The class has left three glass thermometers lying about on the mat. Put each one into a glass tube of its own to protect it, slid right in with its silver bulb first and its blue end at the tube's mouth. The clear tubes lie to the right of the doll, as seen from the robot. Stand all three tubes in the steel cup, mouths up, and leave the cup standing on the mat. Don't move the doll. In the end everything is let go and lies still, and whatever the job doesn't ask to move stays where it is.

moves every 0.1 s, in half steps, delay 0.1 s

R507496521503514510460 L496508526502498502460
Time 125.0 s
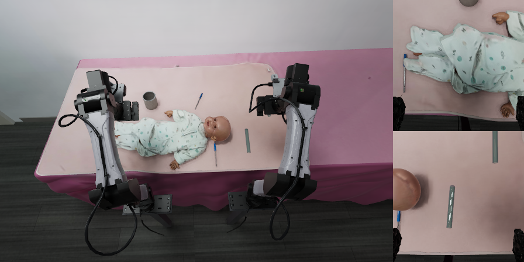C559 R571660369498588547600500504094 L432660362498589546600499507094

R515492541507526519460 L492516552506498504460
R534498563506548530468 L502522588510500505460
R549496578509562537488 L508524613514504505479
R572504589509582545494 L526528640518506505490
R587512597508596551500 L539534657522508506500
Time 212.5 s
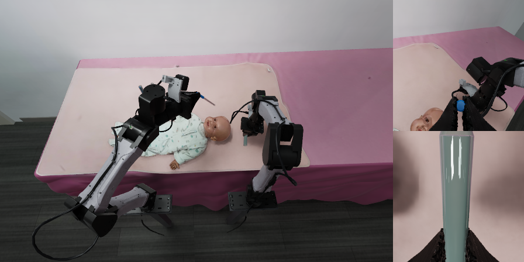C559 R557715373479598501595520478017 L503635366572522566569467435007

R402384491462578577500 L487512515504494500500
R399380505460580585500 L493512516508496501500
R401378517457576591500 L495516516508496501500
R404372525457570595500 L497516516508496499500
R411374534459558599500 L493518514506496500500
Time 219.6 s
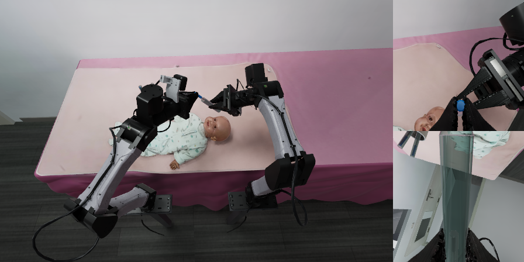C559 R512655371415549516498528404017 L502635366571523566570469436007

R490468495500504494500
R500484500500506494500
R504492502500504494500
R504494502500504494500
R506494502500504494500
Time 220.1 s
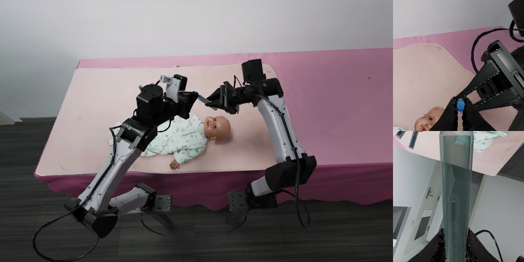C559 R509650369414549516498528404017 L502635366571523566570469436007

R506494502500504494500
R506494502500504494500
R504496502500504496500
L500506502
L500506500
L500504500
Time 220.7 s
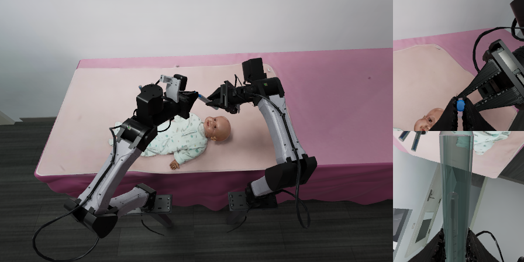C559 R510649369416551518497528404017 L502634366572522566570469435007

hold
hold
hold
L506516498498502502533
L512528497496502504533
L506506504502496496520
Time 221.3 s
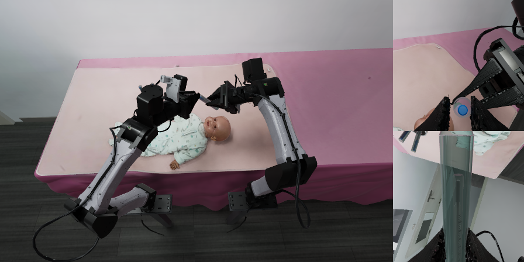C559 R510649369416551518497528404017 L502637366571524566570468436039

L497472512513488487500
L497458518520484479500
L499460514524484478500
L505474510522488478500
L507480511522488479500
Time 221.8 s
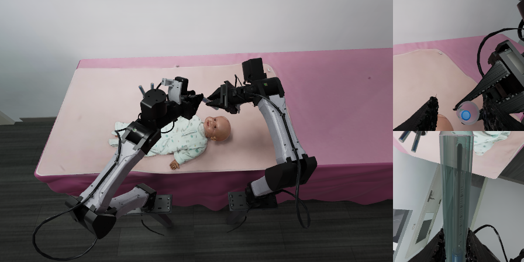C559 R510649369416551518497528404017 L503637368570516570571468437039

L512492507519492483500
L516502503515494487500
L508498499511498491500
L500490496508498495500
L496480498508498497500
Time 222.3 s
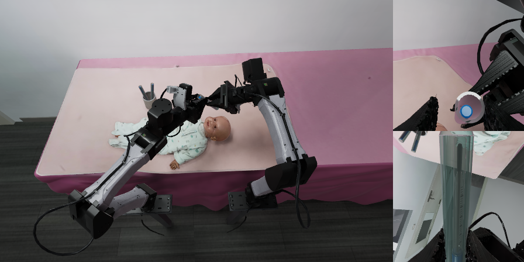C559 R510649369416551518497528404017 L507642369570509571570468436039

L494480498506498496500
L494484498504498498500
L496486498
L494486498
L496486498
L494486498
L496486498
L496488500
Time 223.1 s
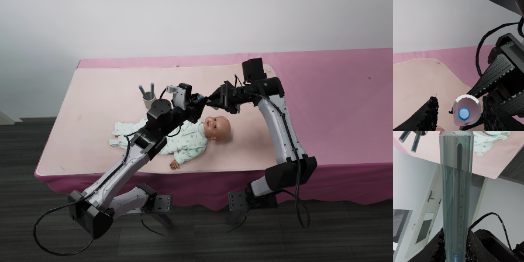C559 R510649369416551518497528404017 L507641369570507571569468436039

L498492500
L500492500
L500492500
L500492500
L500492498
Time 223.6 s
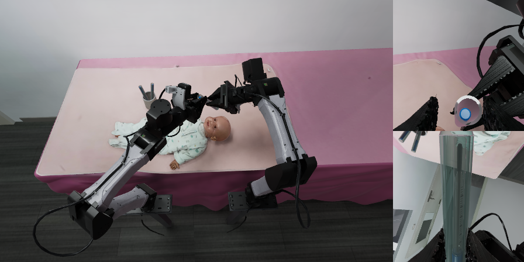C559 R510649369416551518497528404017 L506641369569507572570468436039

L500492498
L500494500
hold
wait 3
L502502498500500500494
L504502496500500500494
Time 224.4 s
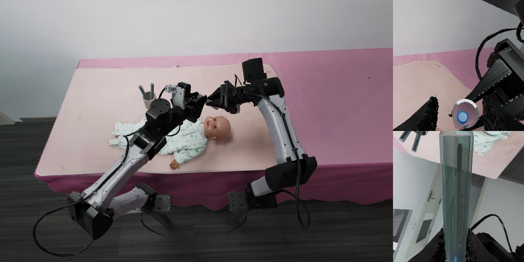C559 R510649369416551518497529404017 L506639369569506572570468436037

L504500496500500500487
L502498496500500500487
L500498500500498500487
L500498500500498500487
L500500500500498500489
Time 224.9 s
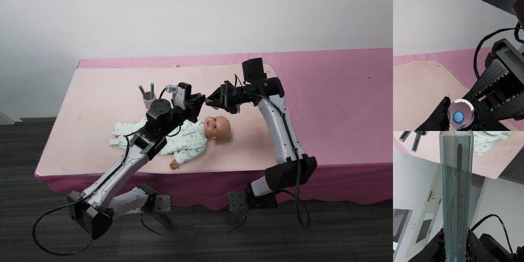C559 R510649369416551518497529404017 L507639369569506572570469436018

L500500498500500500490
L500500498500500500494
L500500500500500500494
R498510506500498498525 L504514506498500506494
R497520512498496496525 L509528513495500510504
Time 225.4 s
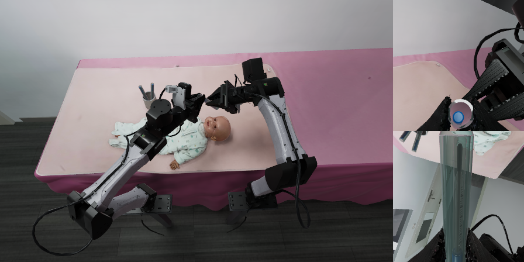C559 R510649369416551518497529404026 L507639369569506572570469436018

R504512504496494500515 L509528513495500510500
R510506497494492504500 L507528511495500510500
R525494488496492502500 L495526518495494510500
R538490479496490500500 L484526525495490510500
R555498486505492488500 L469532540493484512500
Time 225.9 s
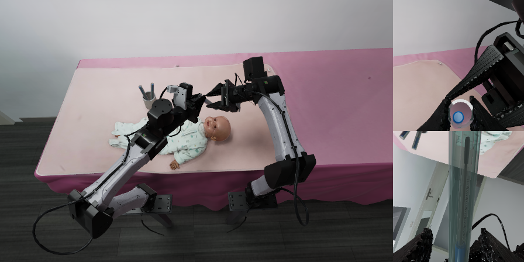C559 R512647370415550518499532405042 L507640369568508573572471436018

R565512491510494479500 L456538553493478516500
R568520501522492472500 L429556573488468523500
R568524509531490466500 L412570586486462529500
R562534500533488462500 L387584596482456533500
R557542488533486460500 L373594599477452534500
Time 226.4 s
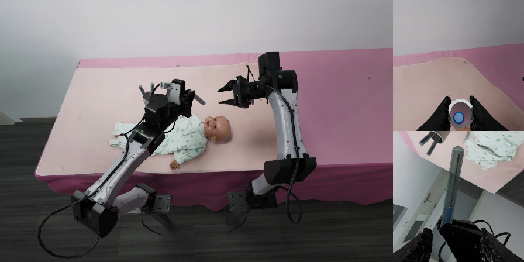C559 R522645372421555526505548412042 L495646380553515583584477450018

R553546484531484458500 L361596594473452536500
R553544482529484458500 L357596588471454534500
R553540484527482458500 L352592582472456532500
R553540486525482458500 L350590577472458528500
R551540486521484459500 L353592568472460526500
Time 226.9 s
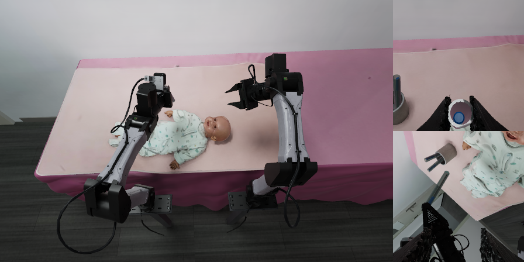C559 R530649374431564534524564427042 L467660398519535592598490483018

R549536484519484461500 L355588560472464522500
R541530481514486469500 L376582545475470516500
R534526480508490474500 L395574537477474510500
R520520479501494482500 L436550519486484503500
R512514479497496488500 L463528509490490499500
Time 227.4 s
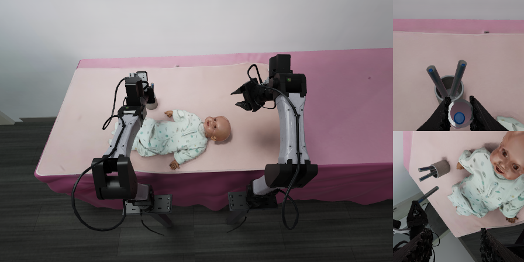C559 R536651375440570540541569440042 L441674408493548587600501507018

R510512477495498492500 L482516503494496498500
R508512476494498494500 L486516501494496498500
R508510478494498494500 L486520501494496498500
R506510478494498494500 L486520501494496498500
R506510478494498494500 L486520501494496498500
R508510478494498496500 L486520501494496498500
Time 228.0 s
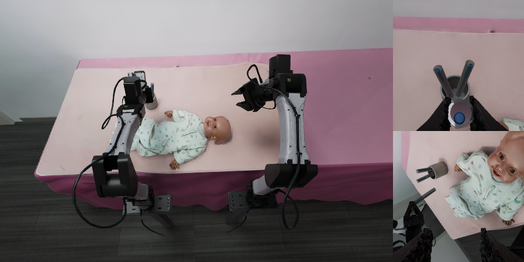C559 R537652375441571539542568440042 L440673409493548588600501508018

R507508480496500496500 L490520501494498498500
R503506484 L496520502494500498500
R503506490 L500518500
R502510496 L502512498
R502512502 L504506498
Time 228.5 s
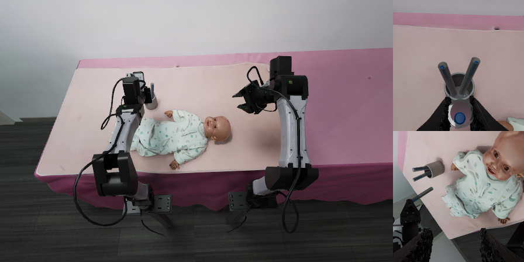C559 R537652372443572539544567440042 L439675409491550586600501510018

R502508504 L504504498
R500504504 L504504498
R500504504 L502504498
R502504504
R502502504
R500500504 L504502500
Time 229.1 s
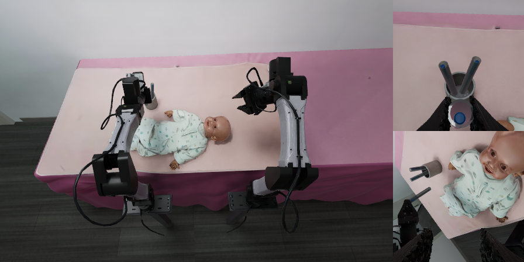C559 R537653371443573538544566440042 L439676409491550586600500510018

R500500504 L504502500
R500500504 L502502500
R500500504
R500500504
R500500504
R500500504
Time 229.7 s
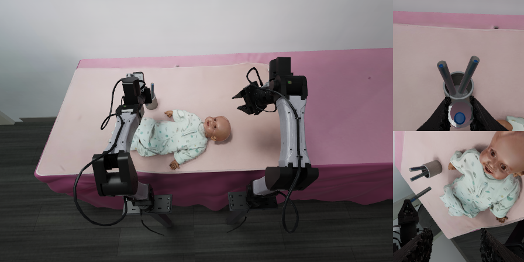C559 R537653371443573538544566440042 L439676409492550586600500509018

R500500504 L499490518506498500500
R500500504 L497476536514498501500
R500500504 L496476560516498503500
R500500504 L494462580520498503500
L491454594522498504500
L491452596524498504500
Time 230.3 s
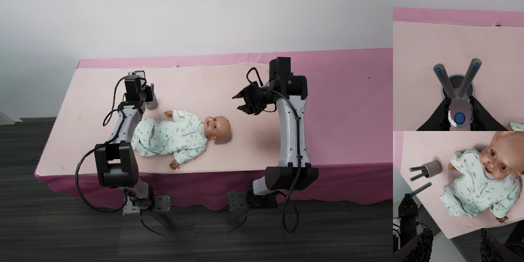C559 R537653372443573538544566439042 L439680416492552585600500509018

L492464580524498504500
L493474564522498504500
L495502536516498503500
L497522520512498503500
L495528512512498503500
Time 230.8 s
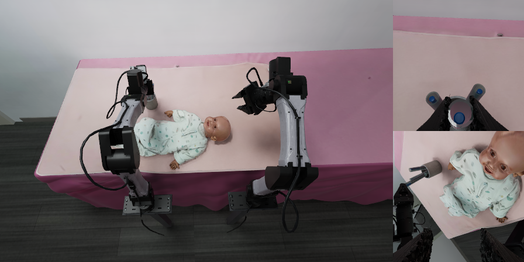C559 R537653372443573538544566439042 L438682427492548587600499509018

L496540506510498503500
L496544506508498503500
L495542508510498503500
L496538506510498503500
L494536506510498503500
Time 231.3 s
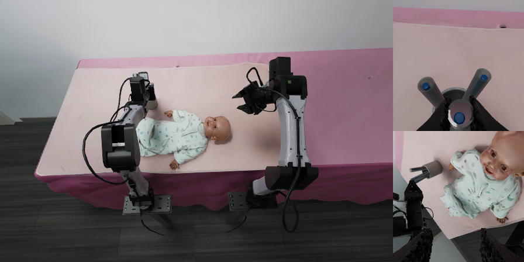C559 R537653372443573538544566439042 L438694426492549587600499509018

L494530504508498503500
L494524502506498504500
L496512502504498504500
L496506504502500504500
L496504504
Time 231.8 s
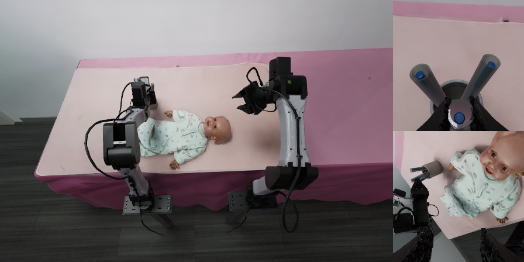C559 R537653372443573538544566439042 L438698425492549587600499510018

L496504504
L496502504
L498502504
L498502504
L498502504
hold
L498496502
hold
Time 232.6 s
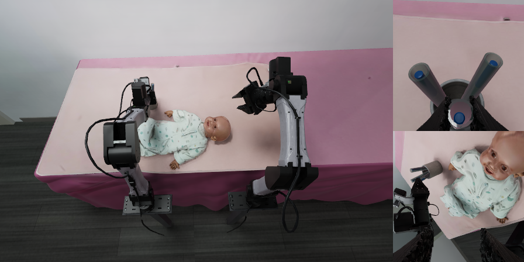C559 R537653372443573538544566439042 L438699426492549587600500509018

hold
hold
hold
hold
hold
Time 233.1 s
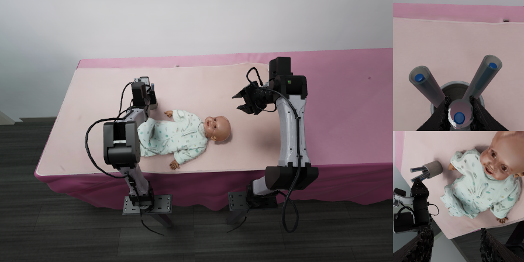C559 R537653372443573538544566439042 L438698426492548587600500509018

hold
hold
L509516491492500499524
L519530485486502499524
L517530483486502499515
L511532483486500499500
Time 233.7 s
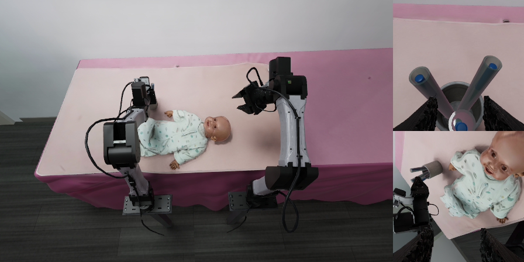C559 R537653372443573538544566439042 L438698426492548587600500509041

L512512477488500499500
L512492473492500499500
L513482457490500499500
L514472443490500499500
L515446429492500499500
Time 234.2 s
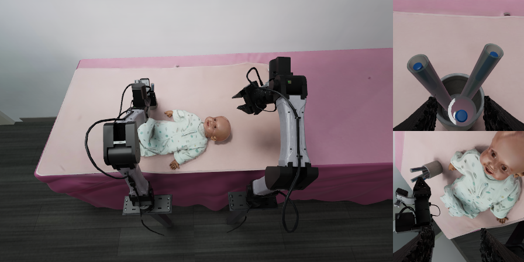C559 R537653372443573538544566439042 L438700422492551586600501509041

L516426421
L514418417
L512420413494498500500
L510436420494498500500
L509450428494498500500
